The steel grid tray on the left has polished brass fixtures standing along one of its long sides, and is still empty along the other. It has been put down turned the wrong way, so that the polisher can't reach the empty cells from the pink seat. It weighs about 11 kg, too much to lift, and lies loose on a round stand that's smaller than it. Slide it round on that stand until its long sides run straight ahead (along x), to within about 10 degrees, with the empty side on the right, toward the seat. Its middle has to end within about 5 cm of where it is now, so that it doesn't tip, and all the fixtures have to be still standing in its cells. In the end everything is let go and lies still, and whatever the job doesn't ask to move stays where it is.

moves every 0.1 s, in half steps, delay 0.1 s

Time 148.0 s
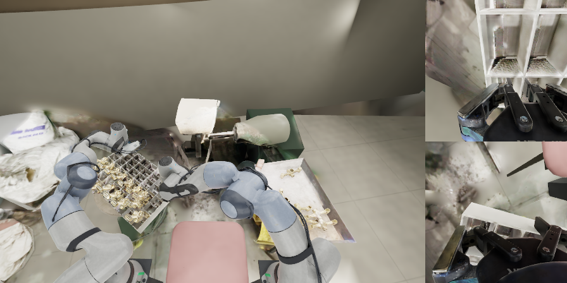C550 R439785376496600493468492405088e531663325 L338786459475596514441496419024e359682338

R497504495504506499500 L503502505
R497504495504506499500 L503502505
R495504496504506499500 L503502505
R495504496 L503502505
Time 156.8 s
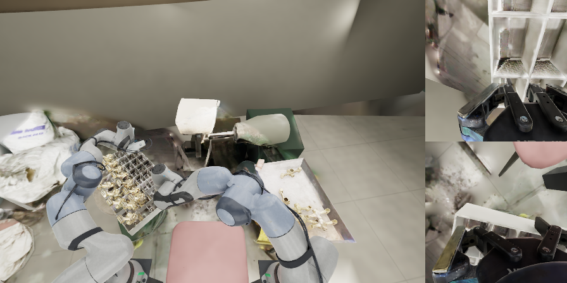C550 R434785365498600494454493412088e527661320 L349786464477596517432497427024e363684341

R423442438493514515500 L557466558516512495500
R421440437493512515500 L559464558517512493500
R420440435495514515500 L561464559517512493500
R420440433495514515500 L564466558517514493500
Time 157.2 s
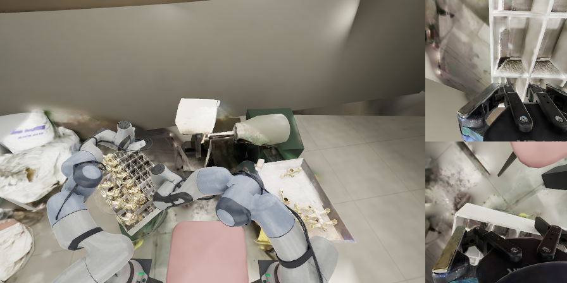C550 R433785364497600494452493412088e527661320 L350785465478596517432497427024e363684341

R419440432495514515500 L565466558517514493500
R419440432495514515500 L568468557517514493500
R500500500500500500500 L500500500500500500500
R500500500
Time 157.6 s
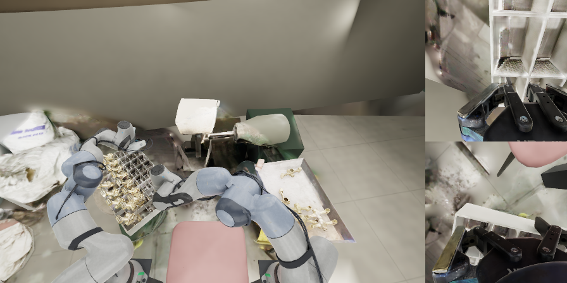C550 R433785364497600494451493413088e526661319 L350785465478596517431497428024e363684341

R504500508
R504500508
R496494499499504502500 L510494507503502499500
R488488490499508502500 L519488514504504499500
R480482483499510504500 L529484522507506498500
R472478475498514506500 L537478528508508496500
R468474467496516505500 L544474535509508497500
R463470459496518507500 L551470539512510495500
R459468456496518507500 L552470542512510495500
R458466453496518507500 L556468543512510495500
R457466451493518508500 L557466545513510493500
R453464450493518508500 L560466548514510494500
R452462447493518508500 L562464549514510494500
R448462444493518508500 L565462552515510492500
R447460441493518510500 L567462553515510492500
R446458439493518510500 L569460555515510492500
R445458436493516510500 L570460556517510493500
R443456436493516510500 L570458558517510493500
R443456436493516510500 L572460556517512493500
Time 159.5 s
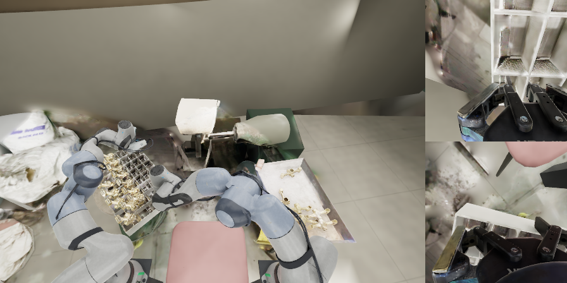C550 R432785363497600493450493414088e526661319 L351785466478596517430497428024e364684341

R441456433493516510500 L572460556517514493500
R441456433493516510500 L575462555517514493500
R439456433493518510500 L577462556515514492500
R440456431493518510500 L577464554515516492500
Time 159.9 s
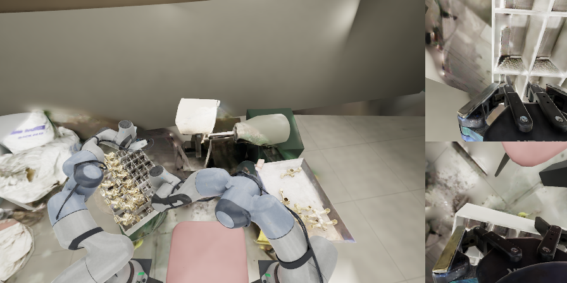C550 R432785361497600493448493415088e526661318 L353785466479596518430497429024e364684342

R440456431494518511500 L578464552515516492500
R439456433494516511500 L578466552515516492500
R439456433494516511500 L577466549515516492500
R500500500500500500500 L500500500500500500500
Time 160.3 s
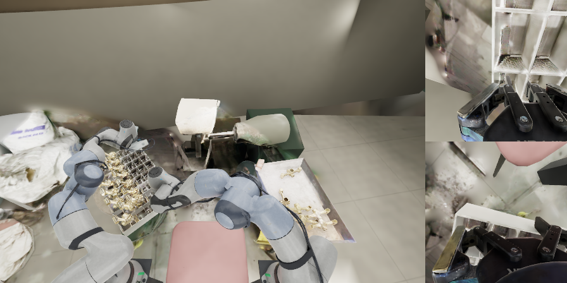C550 R431785360497600493446493416088e525661318 L355784467479596518428497431024e365684342

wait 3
L500504500500504500500
L501508498500506500500
R500500500502500501500 L501514498502508501500
L501518498501512503500
R490492493501502503500 L511510506502512501500
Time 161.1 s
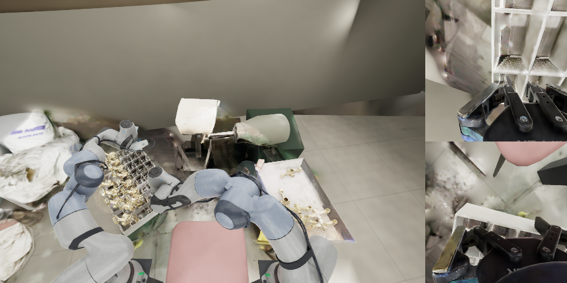C550 R431785360497600493446493416088e525661318 L355785467479596518427497431024e365684342

R481486486501504504500 L521502513504512499500
R472480476500508506500 L529494520506512500500
R463474470500510506500 L538488525509512499500
R455468463500510508500 L545486529509512497500
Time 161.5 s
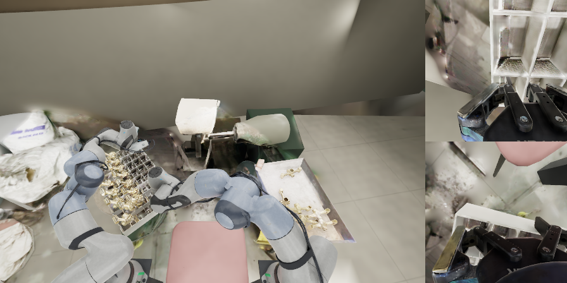C550 R431785360497600493446493416088e525661318 L355785467479596518426497433024e365684342

R449464457499512510500 L552482535512512495500
R447462454497512510500 L556482536512512495500
R444460451496512511500 L558480537512512495500
R442460450496512511500 L561478540512512495500
R439458447496512511500 L563478541513514493500
R436456444496512511500 L566476542513514493500
R435454442496512513500 L568476544514514494500
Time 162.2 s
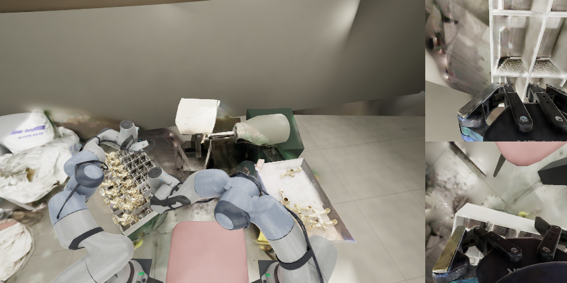C550 R431785360498600493446493416088e525661317 L355785467479596518426497433024e365684342

R433452441496512513500 L570474545515512492500
R431450439496510513500 L571474548515512492500
R429450438496510513500 L573472548515512492500
R427448437495510515500 L574472551515512492500
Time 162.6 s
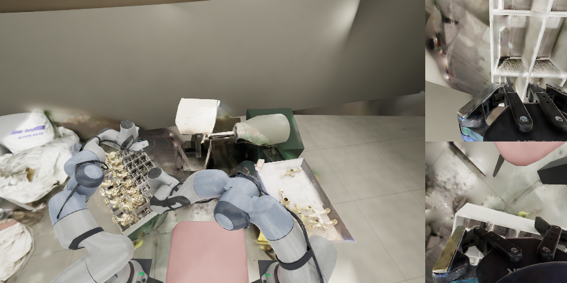C550 R430785359498600493445493417088e525661317 L356785467479596518426497433024e365684342

R426448435495510515500 L579472550515514492500
R425448432495512515500 L581472549516514490500
R425448432495512515500 L583472549516516490500
R425448432495512515500 L584474547516516490500
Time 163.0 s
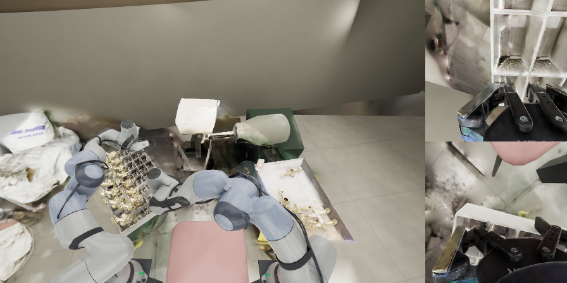C550 R429785358497600493443493418088e525661317 L357785467480596519425497434024e365684342

R425448432495512515500 L586474548516516490500
R425448432495512515500 L586476546516516490500
R425448432495512515500 L586476546516518490500
R425448432495512515500 L589476545516518490500
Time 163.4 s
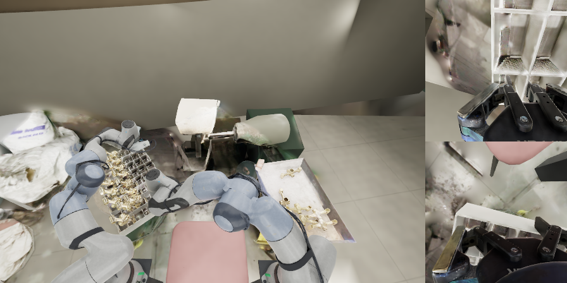C550 R428785357497600494441493419088e524661316 L358785468480596519423497436024e366684342

R500500500500500500500 L500500500500500500500
R500500500
hold
hold
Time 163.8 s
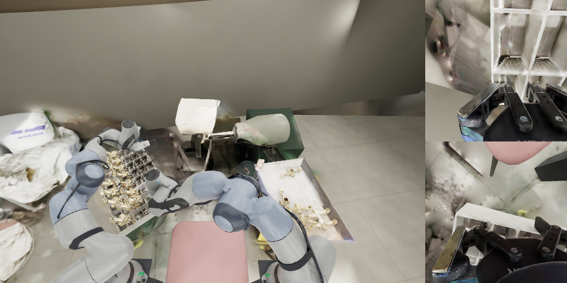C550 R428785357497600494441493419088e524661316 L358785468480596519423497436024e366684342

R492494493499502502500 L511496504501504498500
R482488484499506504500 L523494507503506499500
R474482477499508504500 L534492511503508497500
R465476470500512506500 L546490514504510495500
R459472464498514508500 L553488517504512495500
R452468458497514510500 L561486519506512494500
R451466455497514510500 L564484522507512492500
R448464452497514510500 L566484523507510492500
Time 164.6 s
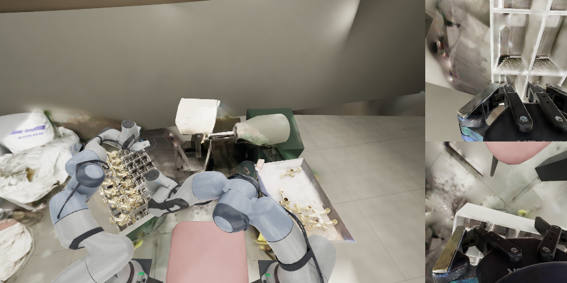C550 R428785357497600494441493419088e524661315 L358785468480596519423497437024e366684342

R447464450494514511500 L570484524507510492500
R443462447494514511500 L574482525507510492500
R442460446494514511500 L576482526507510490500
R440458443494514511500 L578482527507512490500
R438458443494514513500 L580482527507512490500
R436456442494512513500 L581480530510512488500
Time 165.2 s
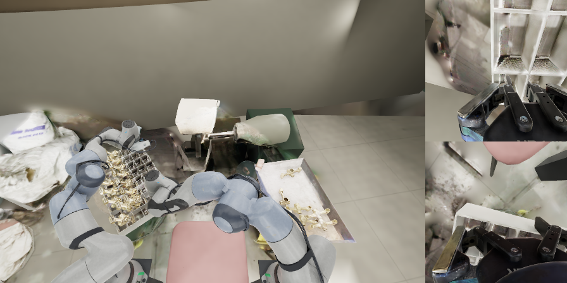C550 R428785356497600494440493420088e523661315 L359785468480596519422496437024e366684342

R435454442494512513500 L583480530510510488500
R433454439494510513500 L583480530510510488500
R431454439494512513500 L587480531510512488500
R432454437494512513500 L589480530510514488500
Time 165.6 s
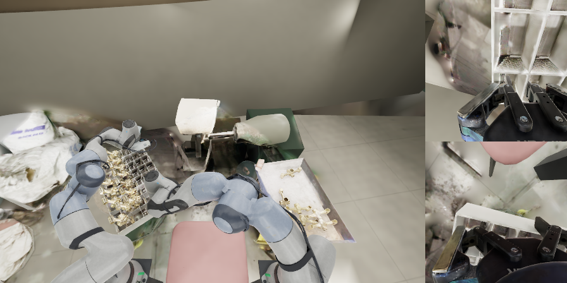C550 R427785355497600494439493421088e523661315 L360785468481596519422497437024e366684343

R430452436494514513500 L589482530510514488500
R430452436494514513500 L592482529510514488500
R500500500500500500500 L500500500500500500500
L500500500
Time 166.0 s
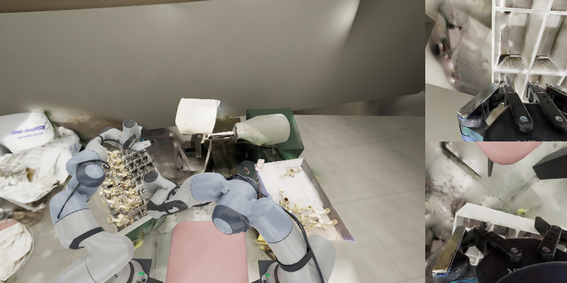C550 R427785354497600494438493422088e523660314 L361784468481596519422497438024e366684343

L489500501
L491500501
L492500500
L494502498
L497502497
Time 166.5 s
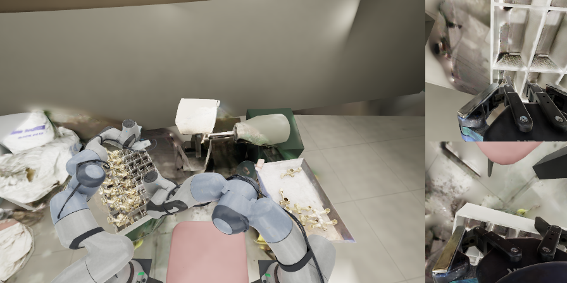C550 R426785354497600494438493422088e523660314 L360784468481596519422497437024e366684343

L497502497
L497506497500504500500
L497512497500508500500
L497514497502510501500
L496518499504514501500
R492492493501502503500 L507508504504514499500
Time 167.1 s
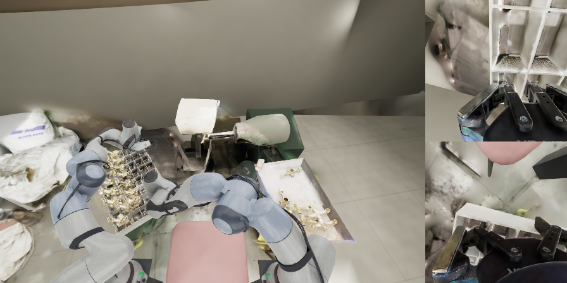C550 R426785354497600494438493422088e523660314 L360785468481596519421497438024e366685343

R481486486501506504500 L520500510504516499500
R472480481500508506500 L529492513506516500500
R464472474500512506500 L537486516507516498500
R458468468500512508500 L546484519508514496500
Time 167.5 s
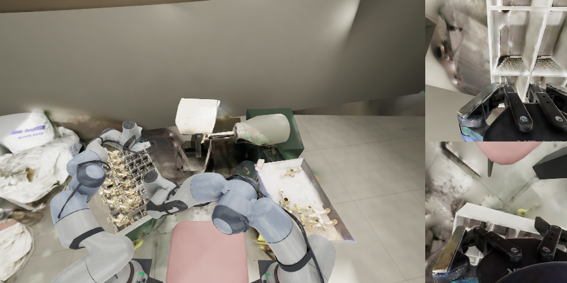C550 R426785354497600494438493422088e523660314 L361786468482596520419497442024e366685343

R451464462497514510500 L554480521508514496500
R447462460497514510500 L557480524510514495500
R446460458497514510500 L559478525510512495500
R443458455496514511500 L563478526511512493500
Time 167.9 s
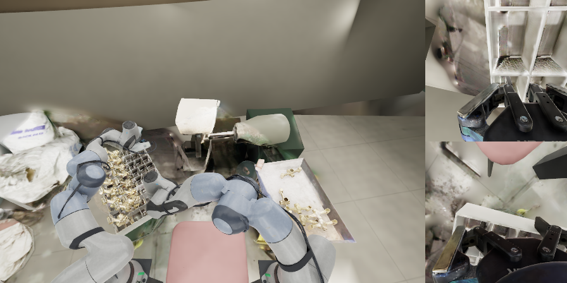C550 R426785354497600494438493422088e523660314 L361786468482596520418496443024e366685343

R439456454496514511500 L565476527511512493500
R438456451496514511500 L569476528511512493500
R435454448496514513500 L573476529511512493500
R433452447496514513500 L574474532511514491500
R430450444496514513500 L578474533511514491500
R428448442496514513500 L580472533511514491500
R426448441495514515500 L582472534513512492500
R424448441495514515500 L583472535513514492500
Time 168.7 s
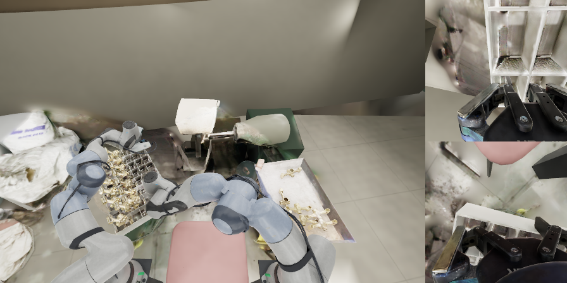C550 R426784354497600494437493422088e523660314 L361786468482596520417496444024e366685343

R425448439495514515500 L586472533513514492500
R423446438495516515500 L588474534513516492500
R421446437496516513500 L590474533513516492500
R421448437496516513500 L590474533513518492500
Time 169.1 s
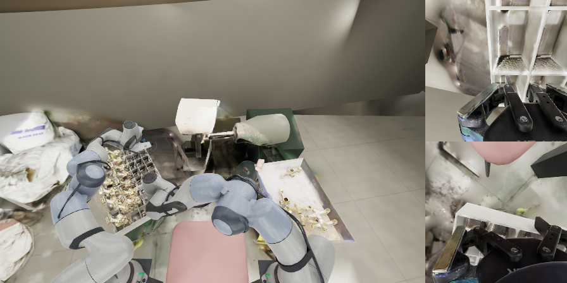C550 R425784352496600494436493424088e522660314 L362786468483596520417497444024e366685343

R423448438496516513500 L591474531513518492500
R500500500500500500500 L500500500500500500500
R500500500
R506500508
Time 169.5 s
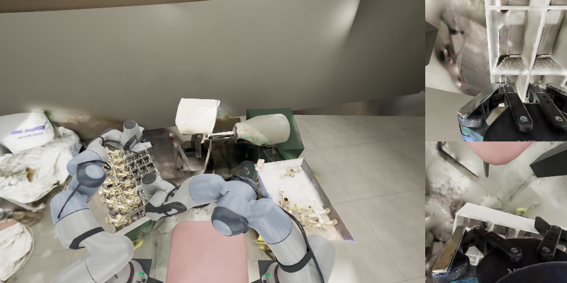C550 R425784352496600494435493424088e522660313 L363786469483596520416497445024e366685343

R506500508
R506500508
R497494501499504502500 L513496504501502498500
R487488494499508504500 L527492508503506499500
R479482487499512504500 L538488512503508497500
R471476480498516506500 L550486516506510495500
R464472474498518508500 L559482519506512495500
R456468467497520510500 L568480524506514494500
R453466464497520510500 L572478525506514494500
R449464461496520511500 L576478526509514492500
R446462458496520511500 L581476528509512492500
R441460454496520511500 L585474529509512490500
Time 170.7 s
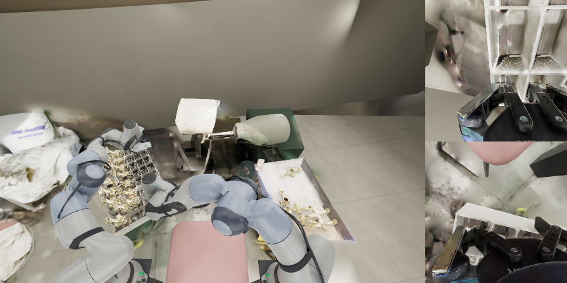C550 R425784352496600494435493424088e522660313 L363786469483596520416496446024e366685343

R438458449496520513500 L591474531509514490500
R437456449494520513500 L595472532510514488500
R433456445496522513500 L597474531510516488500
R500500500500500500500 L500500500500500500500
hold
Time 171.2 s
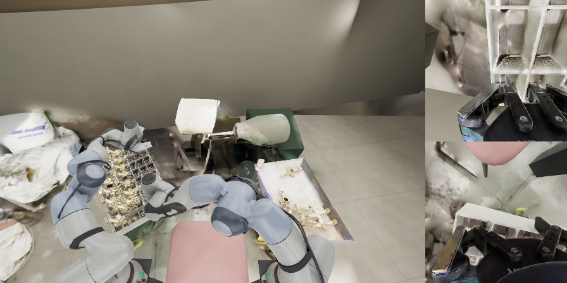C550 R424784351496600494434493425088e522660313 L364786469483597520415496447024e366685343

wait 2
R490492493499504502500 L513496504503502499500
R481486486499508504500 L525492508503506499500
R471480478499512504500 L538488512505508497500
R463472472500516506500 L550484516506510495500
R456468465498520508500 L559482519506512495500
R447464460497522510500 L568480524508514494500
R446462458497522510500 L570478524508514494500
R445460455497522510500 L574478525509512492500
R441460454496522511500 L576476526509512492500
R440458452496522511500 L578476527509512492500
R438456451496520511500 L580476527509512490500
